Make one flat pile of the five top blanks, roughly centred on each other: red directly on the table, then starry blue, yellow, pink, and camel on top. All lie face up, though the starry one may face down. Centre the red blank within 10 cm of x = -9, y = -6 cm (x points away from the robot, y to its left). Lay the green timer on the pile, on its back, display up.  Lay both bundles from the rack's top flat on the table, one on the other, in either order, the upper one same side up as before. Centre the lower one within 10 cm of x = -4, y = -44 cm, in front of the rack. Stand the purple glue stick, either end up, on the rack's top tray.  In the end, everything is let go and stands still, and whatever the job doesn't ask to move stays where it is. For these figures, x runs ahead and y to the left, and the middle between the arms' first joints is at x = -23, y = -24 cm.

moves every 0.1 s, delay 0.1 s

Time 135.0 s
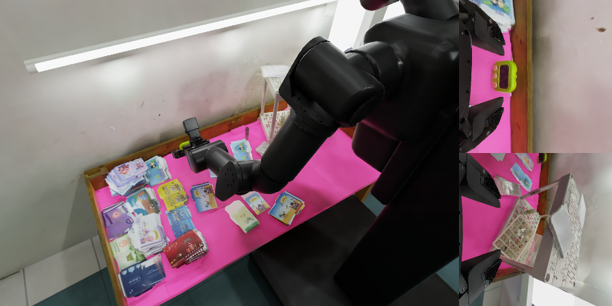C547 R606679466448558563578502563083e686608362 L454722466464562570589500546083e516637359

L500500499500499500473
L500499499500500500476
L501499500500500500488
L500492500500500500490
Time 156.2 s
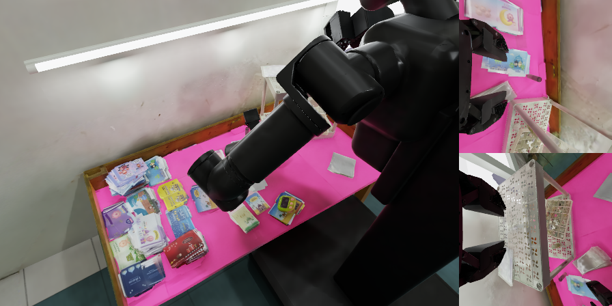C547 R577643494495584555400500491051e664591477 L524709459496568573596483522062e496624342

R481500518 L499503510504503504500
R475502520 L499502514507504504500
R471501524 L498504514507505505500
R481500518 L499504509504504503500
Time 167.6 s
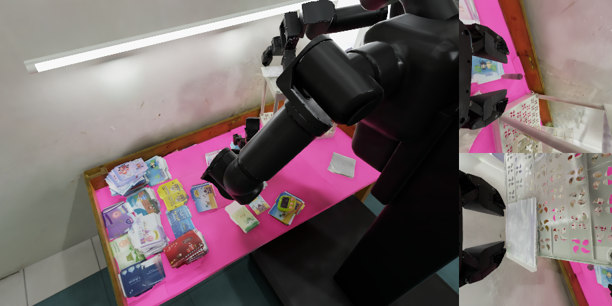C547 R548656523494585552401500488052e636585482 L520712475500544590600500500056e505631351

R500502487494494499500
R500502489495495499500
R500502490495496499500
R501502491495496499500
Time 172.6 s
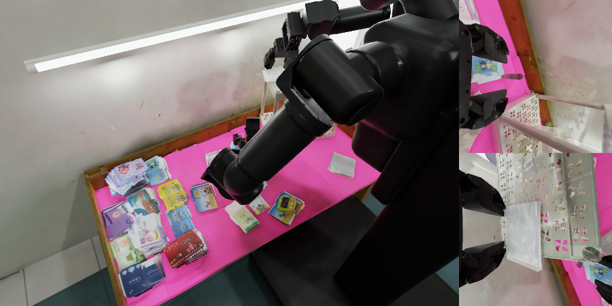C547 R550657517495587549400500491052e638585482 L520712475500544590600500500056e505631351

R501501499
R501502499
R501501499
R501501499
R501501499
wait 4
R500501498
R500501497499499500500
R499501495499497500500
R498500494498496500500
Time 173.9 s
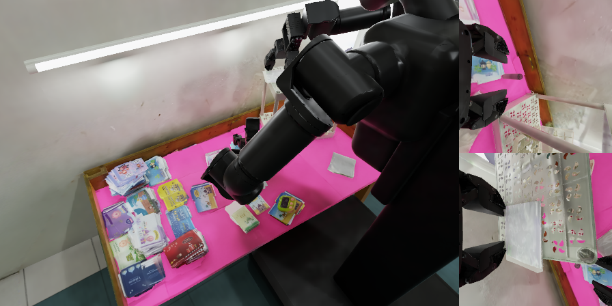C547 R551657516495588548401500490052e638585482 L520712475500544590600500500056e505631351

R498500491497494500500
R497499490497493500500
R498499488497492500500
R497499487497492500500
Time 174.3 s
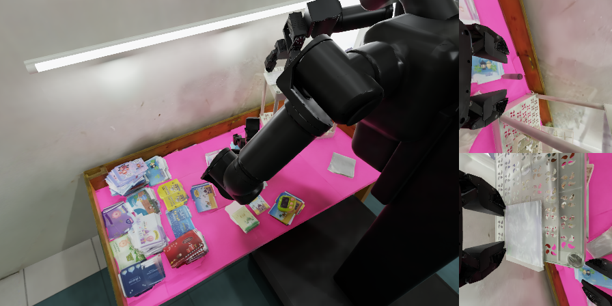C547 R550658513492589544402500481052e640584482 L520712475500544590600500500056e505631351

R498499488496492499500
R498499488496491499500
R499499489497492500500
R500499489497492500500
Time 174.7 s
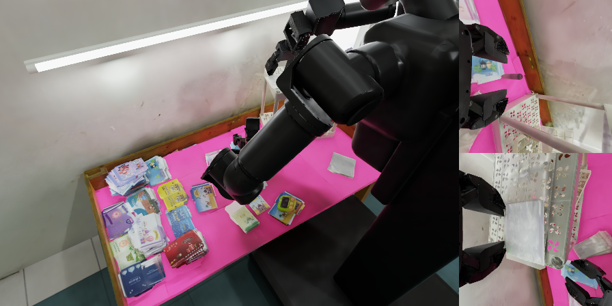C547 R550658508488592538405500469053e642583482 L520712475500544590600500500056e505631351

R500499488497492499500
R500499488497492499500
R500499488498491499500
R501499489499492500500
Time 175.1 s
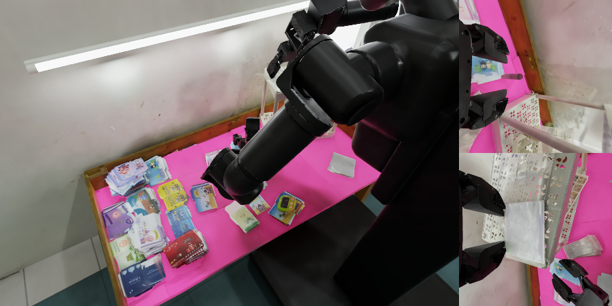C547 R550658503485593533409500459053e643581483 L520712475500544590600500500056e505631351

R501499489500492500500
R502499489500491500500
R502499488500491501500
R503499489500492501500
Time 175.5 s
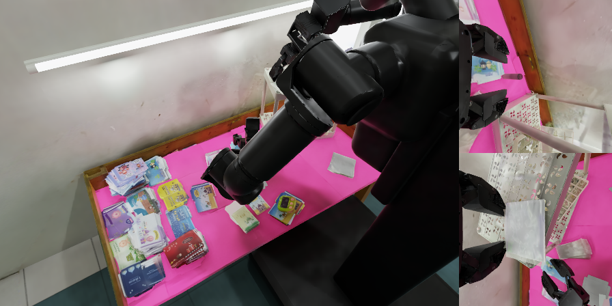C547 R552658498481594530415500447053e646580483 L520712475500544590600500500056e505631351

R503499489500492500500
R503499489500492500500
R500498495500495500500
R497498502
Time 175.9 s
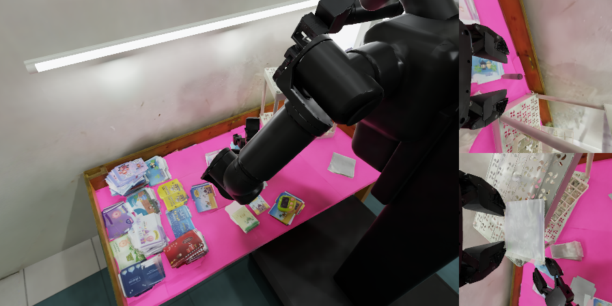C547 R553658494479594528421500439053e648579483 L520712475500544590600500500056e505631351

R496494504
R497491504
R498476502
R498463502
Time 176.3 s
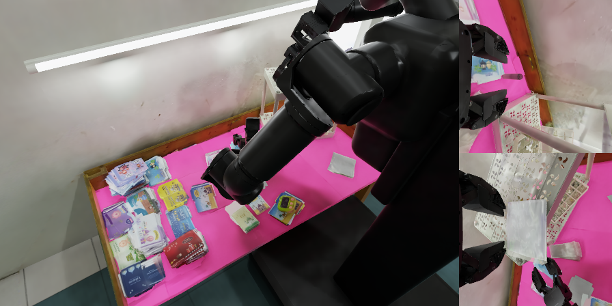C547 R553656494479594527421500438053e647578483 L520712475500544590600500500056e505631351

R496472503e502495500
R496488503e501502500
R499498500
R499498501
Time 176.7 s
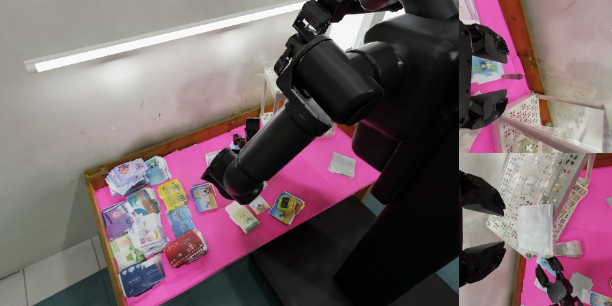C547 R552648494479594527421500438053e650577483 L520712475500544590600500500056e505631351

R499498501
R498498501
R498498501
R499499501
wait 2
R503497494500504508500
R506495486499508515500
R509498478497508516500
R507497476496507517500
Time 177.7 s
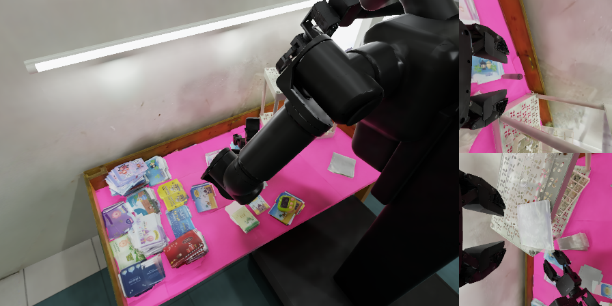C547 R554646492465589530417486447053e660580481 L520712475500544590600500500056e505631351

R509497478497508517500
R510497478497508517500
R509498476496507517495
R509497477497508516495
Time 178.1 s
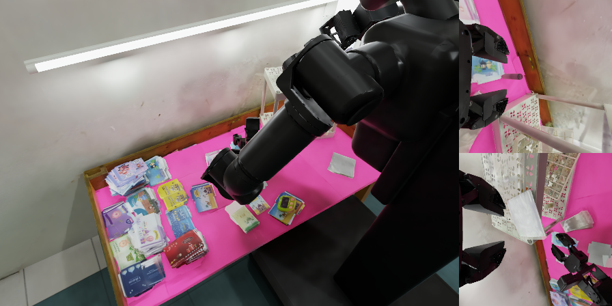C547 R557643485447578533418462458052e675584474 L520712475500544590600500500056e505631351

R509498476497508516494
R510500475496507516500
R511501476495508516500
R511501477496508516500
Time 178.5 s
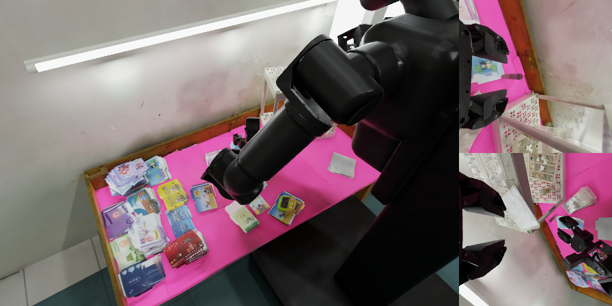C547 R560640478433563539426441469046e685589467 L520712475500544590600500500056e505631351

R511501476496508516500
R511502476495508515500
R510504478495508515500
R510505479495508516500e506528478
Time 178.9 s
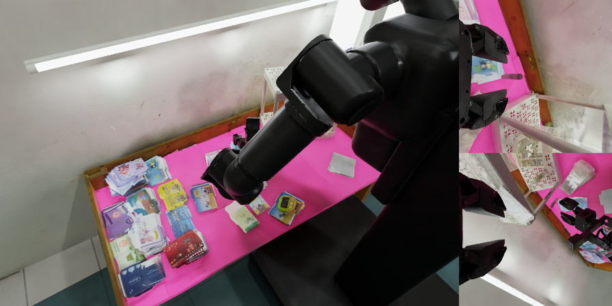C547 R563638472425548546438425478046e689595461 L520712475500544590600500500056e505631351

R510510482495508515495e503531477
R509513485495509515495
R507515488496509516500
R507519489496508515500
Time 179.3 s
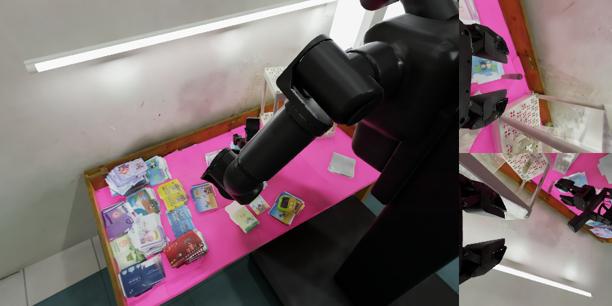C547 R565638466421530554458410488043e689607453 L520712475500544590600500500056e505631351

R506522492497509515500
R505523494497509515500
R504524495497508514500
R503521496498507513500e496522470
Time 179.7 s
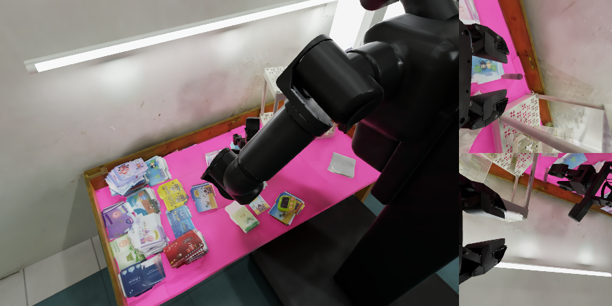C547 R567647464424511564483402497042e685620442 L520712475500544590600500500056e505631351

R502514498499505509500e501515473
R502513501499504505500
R500510502499503504500
R499509501499502504500
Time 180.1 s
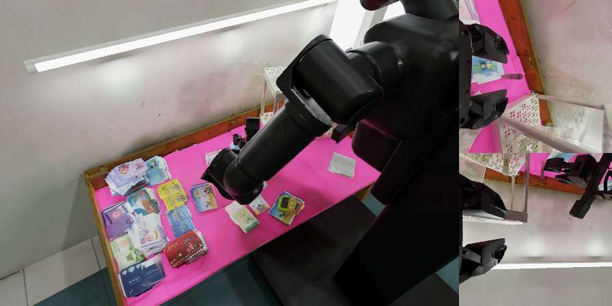C547 R568651463427504568493400499042e683625435 L520712475500544590600500500056e505631351

R499507501500502503500
R498507501500502503500
R498508501499501503500e501505486
R499508501499501503500e502504486
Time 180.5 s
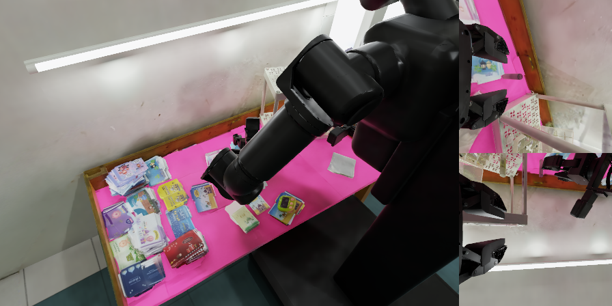C547 R567654464429501570498400499042e682627432 L520712475500544590600500500056e505631351

R501506501
R500502500
hold
hold
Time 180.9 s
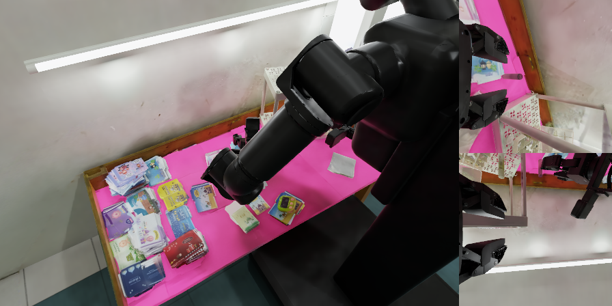C547 R567656464429500571500400500042e682628429 L520712475500544590600500500056e505631351

hold
R492501508500500500489
R484501516500500500489
R487498514501500500491
R489498511
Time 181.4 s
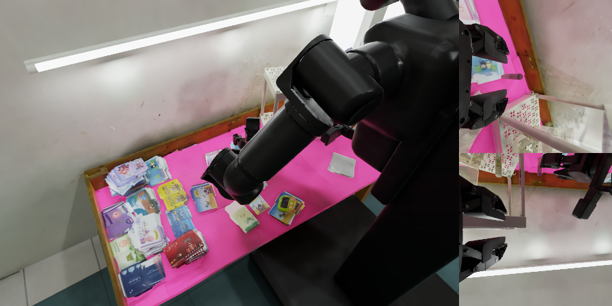C547 R563656468429500571500400500033e680629430 L520712475500544590600500500056e505631351

R488500511
R489499512
R493499509
R495500506
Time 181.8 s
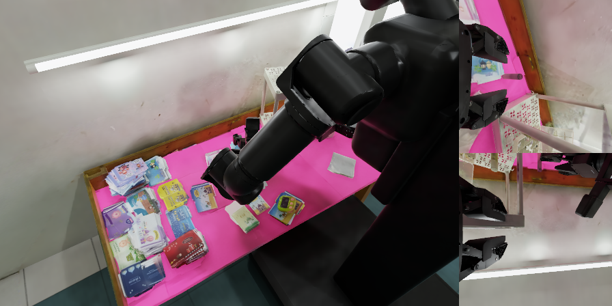C547 R559656472429500571500400500031e677630432 L520712475500544590600500500056e505631351

R497500503500500500470
R498500501500500500470
R499500500500500500479
hold
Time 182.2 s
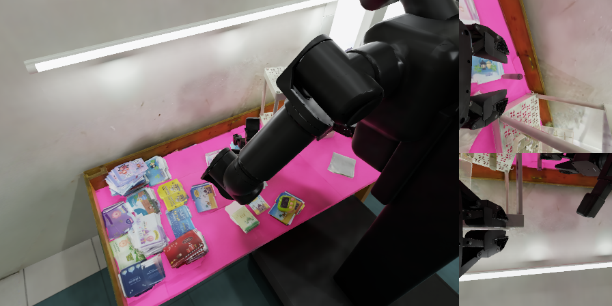C547 R558656473429500571500400500005e676630433 L520712475500544590600500500056e505631351

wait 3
R500498500
R500497500
R500489500
R500483500
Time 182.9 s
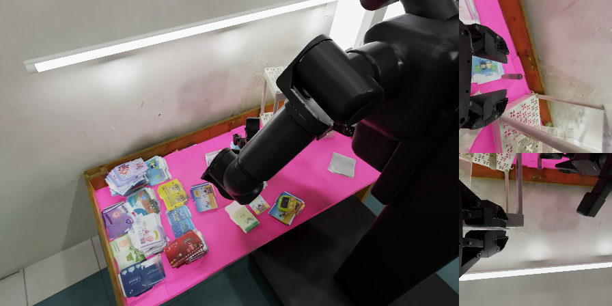C547 R558655473429500571499400500005e676630433 L520712475500544590600500500056e505631351

R500488500
R500496499
hold
hold
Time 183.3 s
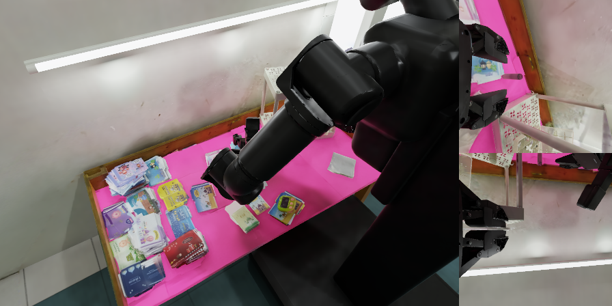C547 R558651473429500571500400500005e677630434 L520712475500544590600500500056e505631351

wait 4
R511500490
R522500480
R526504473498500499497
R516503483
R516502483
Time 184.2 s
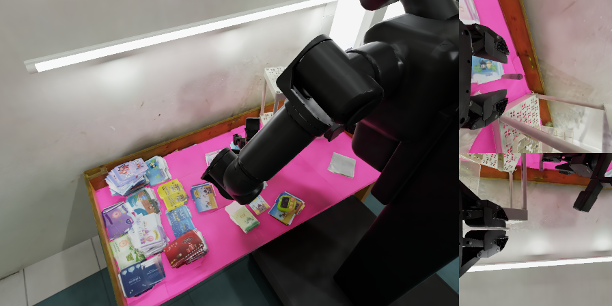C547 R566651466429501571499400500005e682627431 L520712475500544590600500500056e505631351

R523500479499500499497
R527504473497499498497e523489479
R516503483e516493482
R517505485
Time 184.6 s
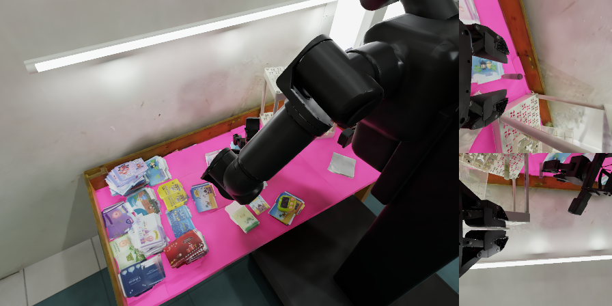C547 R574651458429503570498400502005e689624426 L520712475500544590600500500056e505631351

R523502480499501499497
R526505475
R525512478497500498497
R526520482497500497497
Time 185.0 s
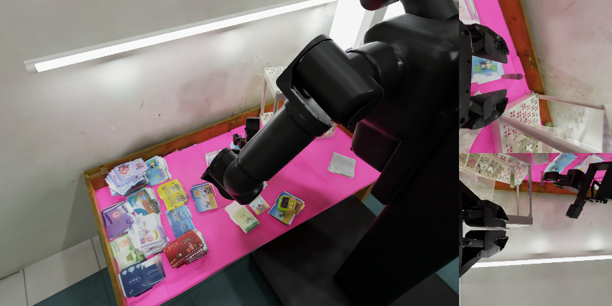C547 R584653450430505571497400504005e695620421 L520712475500544590600500500056e505631351

R523519485498500497497e515487487
R521523488498500497497e513489487
R522529491497500497497
R522530492497500497497
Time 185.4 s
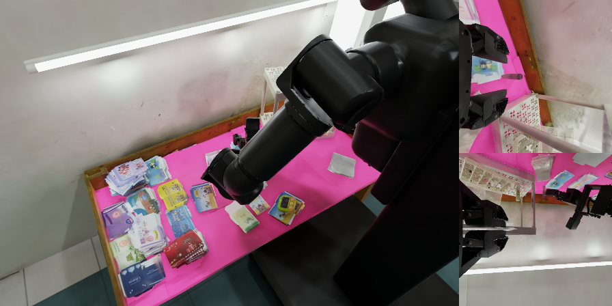C547 R592661445430509571494400507005e699616417 L520712475500544590600500500056e505631351

R513517496
R512518496499500498497
R517525494498500498497
R522531492497499496497
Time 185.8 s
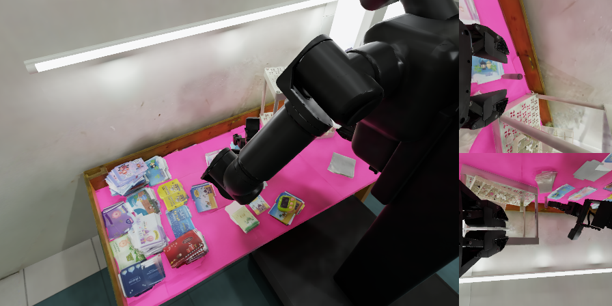C547 R598670442430513570491401510005e701614416 L520712475500544590600500500056e505631351

R514518495499499497497
R513518496499500498497
R517524494498500498497
R522530492497500497497
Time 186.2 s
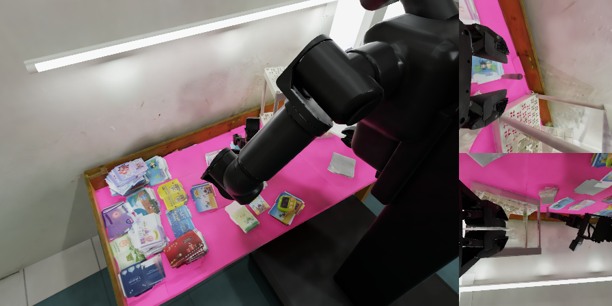C547 R606681440430518569487402513005e702613416 L520712475500544590600500500056e505631351

R513518495
R512519495499500498497
R515526494498500498497
R520532493497500496497
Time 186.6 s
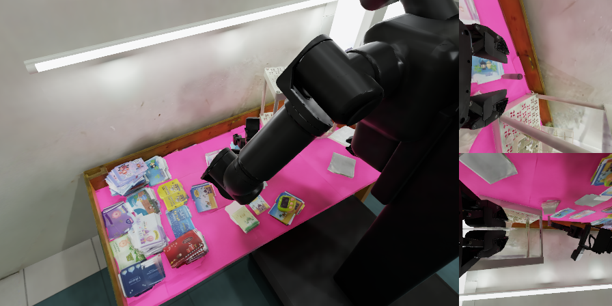C547 R611689438431522569485402516005e702614414 L520712475500544590600500500056e505631351

R515533495499500497497
R510535496
R507535499
R505535501
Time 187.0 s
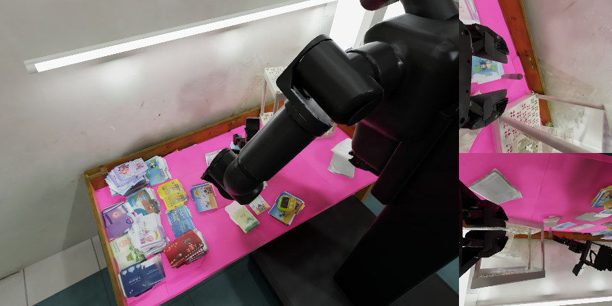C547 R616702435431525568482403518005e699617411 L520712475500544590600500500056e505631351

R502536502e484517487
R501537502e481518487
R503522503
R503511503
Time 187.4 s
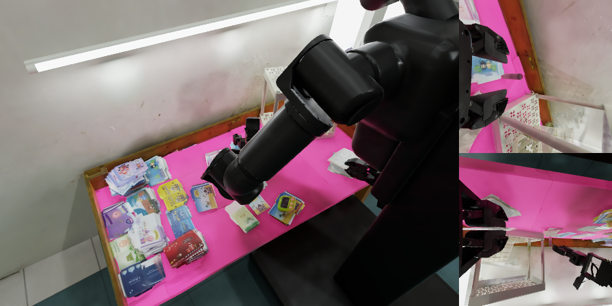C547 R616716435431525568482403518005e693624407 L520712475500544590600500500056e505631351

R501509502
R500504502499501500514
R499498503499501500513
R498498503496500496522
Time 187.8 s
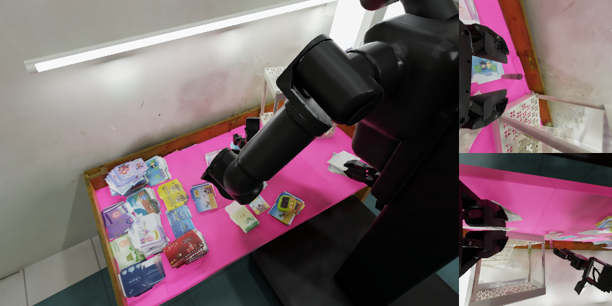C547 R616718436432525568482403518009e691625407 L520712475500544590600500500056e505631351

R499500501492500491516
R499500500489500490520
R499502499488500489515
R500502497488500489517
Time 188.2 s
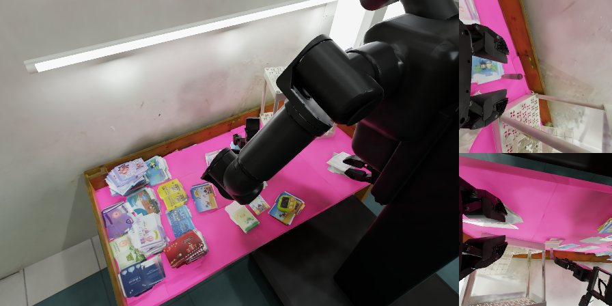C547 R616719437436542564470409529031e696621411 L520712475500544590600500500056e505631351

R501502496488501489512
R504502493490501491507
R507501490491500492500
R511501487493500494500
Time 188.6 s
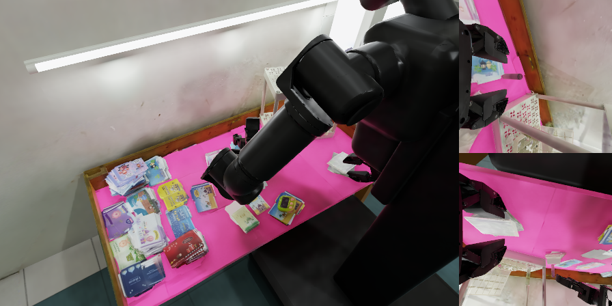C547 R618721435445561556456421543044e699617416 L520712475500544590600500500056e505631351

R512500486496500497500
R515499483
R516497483
R510498489
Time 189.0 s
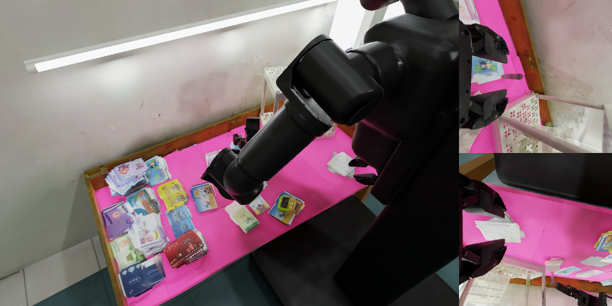C547 R622720430447566553453425547044e702614417 L520712475500544590600500500056e505631351

R504485494
R501470499
R500479497
R500494496
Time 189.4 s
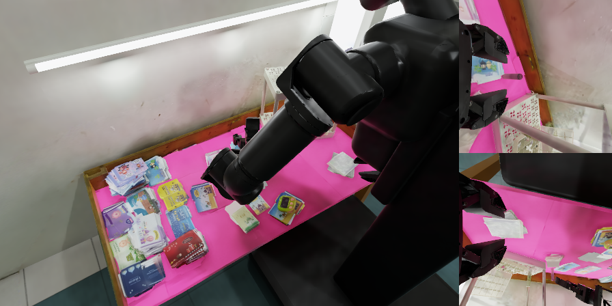C547 R624712429447566553453425547044e704610418 L520712475500544590600500500056e505631351

R501500497
R501501498
R501501498
R501501498
R501501498
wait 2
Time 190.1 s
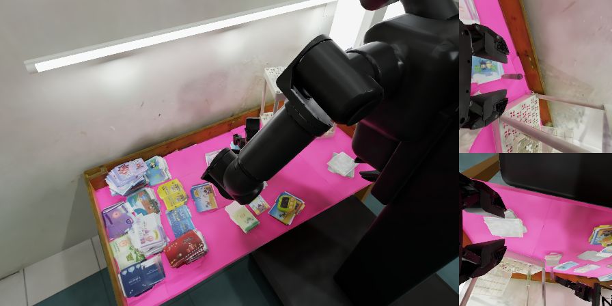C547 R624712428447567553453425547044e705609418 L520712475500544590600500500056e506632352

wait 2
L500505511
L501509520
L501506520
L499505516500500500487
L498506513500500500487
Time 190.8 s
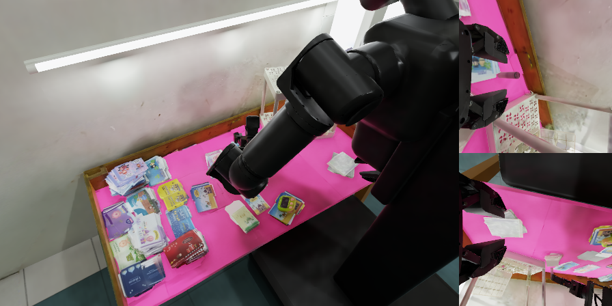C547 R624712428447567553453425547044e705609418 L521716482500544590600500500053e509633358

L498504512500499500490
L499504509
L499503508
L499503507
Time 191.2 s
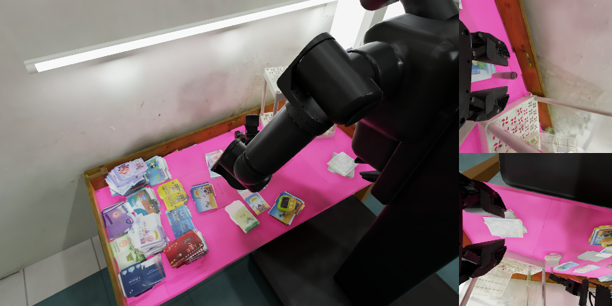C547 R624712428447567553453425547044e705609418 L521717485500544590600500501044e512634362

L499502507
L499502506
L499502506
L499501504
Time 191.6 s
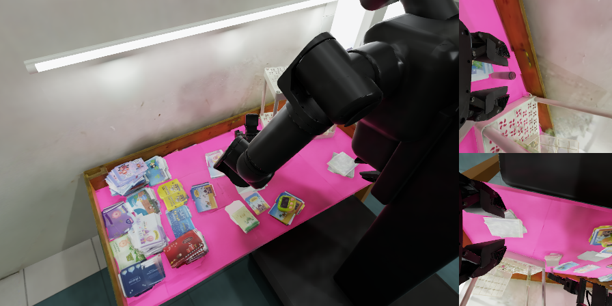C547 R624712428447567553453425547044e705609418 L520719487500545590600500501043e514635365

L500499502
hold
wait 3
L498500500500500501493
L497500500500500500493
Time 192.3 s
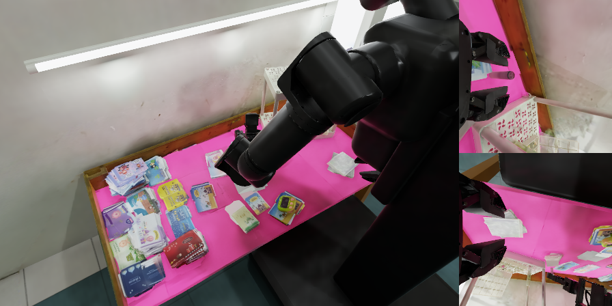C547 R624712428447567553453425547044e705609418 L521718488500544590600500501043e514635366

L498500499500500500467
L497501499500500500470
L498501499500500500479
L499501499500500500492
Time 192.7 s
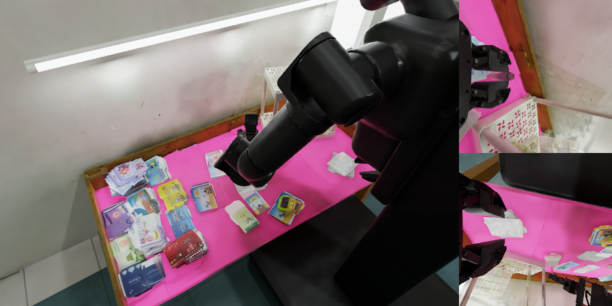C547 R624712428447567553453425547044e705609418 L520718488500544590600500500017e514635366

L500501499500500500492
L500501499500500500492
L500500500
L500498500
L500489500
L500481500
L501486500
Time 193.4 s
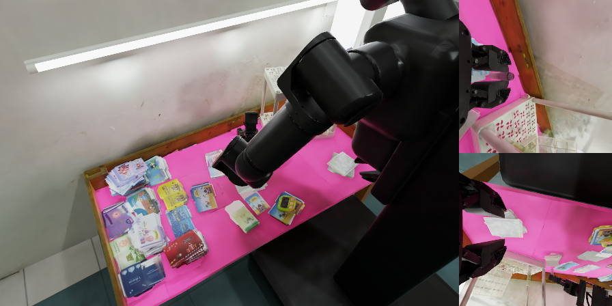C547 R624712428447567553453425547044e705609418 L520716488500544590600500501017e512634365

L501495500
hold
hold
L502477498
L503454497
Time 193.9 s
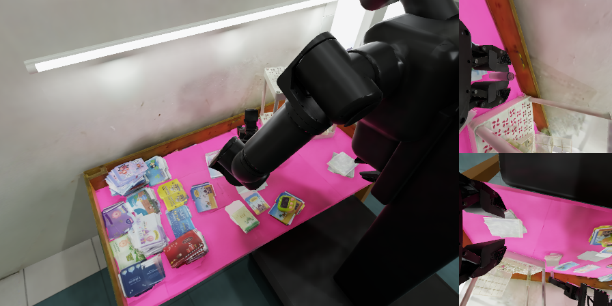C547 R624712428447567553453425547044e705609418 L520711487499545589600500501017e507632361

L503441499
L503441500
L503441500
L503441500e484487486
